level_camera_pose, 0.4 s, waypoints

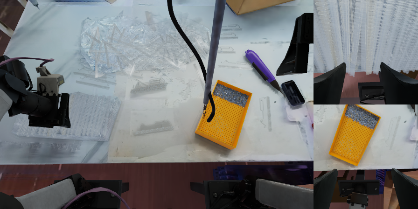R 317 302 217, 0 88 48, 100 1 -2, 87. L -322 528 164, 2 98 18, 100 -2 -1, 55. Camera 622, 0 92 40, 100 0 0
R579576304500588548600501498087 L419632291502598518600498499055

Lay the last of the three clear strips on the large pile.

L439625294508598520593500464055
